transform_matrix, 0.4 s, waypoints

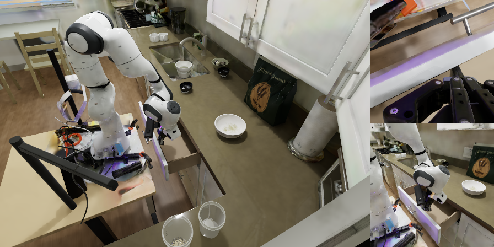R 234 -97 137, -18 35 -92, 40 88 25, 0. Camera 69 -880 1013, 28 67 -69, 92 -39 0
matrix: -0.899 0.401 -0.177 0.234 0.324 0.880 0.347 -0.097 0.295 0.254 -0.921 0.137; gripper: 0.000

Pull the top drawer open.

matrix: -0.862 0.428 -0.271 0.205 0.314 0.871 0.377 -0.093 0.397 0.240 -0.886 0.137; gripper: 0.001
